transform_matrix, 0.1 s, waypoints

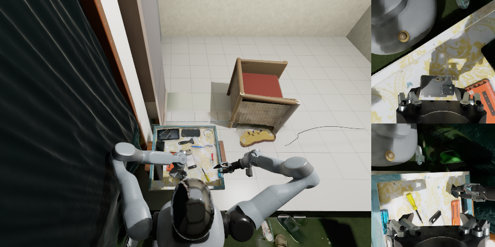R 368 -218 151, 1 77 -64, 9 64 76, 91. L 369 48 50, 0 0 -100, 54 84 0, 68. Camera -81 30 1390, 57 -2 -82, -2 -100 1
right matrix: -0.996 0.092 0.006 0.368 0.064 0.638 0.767 -0.218 0.067 0.764 -0.641 0.151; gripper: 0.091
left matrix: -0.845 0.535 -0.005 0.369 0.535 0.845 0.003 0.048 0.006 0.000 -1.000 0.050; gripper: 0.068

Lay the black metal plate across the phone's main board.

right matrix: -0.995 0.095 0.007 0.368 0.066 0.637 0.768 -0.219 0.068 0.765 -0.641 0.150; gripper: 0.092
left matrix: -0.906 0.423 0.004 0.405 0.423 0.906 -0.001 0.038 -0.004 0.001 -1.000 0.053; gripper: 0.028
